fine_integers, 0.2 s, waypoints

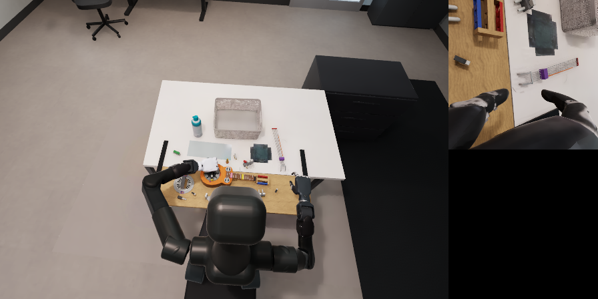R 428 -323 177, 62 33 -71, 77 -7 64, 35, tips -17 91 168, -16 149 178, -33 104 137, -39 104 115, -53 104 115. L 499 133 60, 8 3 -100, 12 -99 -2, 14, tips 42 112 146, 41 157 144, 50 116 106, 63 116 91, 86 113 82. Camera -88 29 1286, 52 3 -86, 8 -100 2
42824,-32334,17696,18579,19667,10521,3543,-1672,9143,16796,-1595,14935,17797,-3339,10441,13673,-3892,10423,11528,-5346,10394,11470,49910,13339,6015,-31046,-1899,-1271,1387,4159,11228,14610,4072,15655,14435,4988,11632,10634,6259,11565,9112,8561,11332,8203

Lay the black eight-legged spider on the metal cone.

42811,-32367,17714,18576,19676,10492,4128,-1667,9206,16780,-1591,14824,17789,-3339,10440,13672,-3892,10423,11528,-5346,10394,11470,50091,13328,6271,-31056,-1902,-1293,0,4160,11196,14624,4072,15653,14434,4988,11632,10633,6259,11565,9111,8558,11333,8197
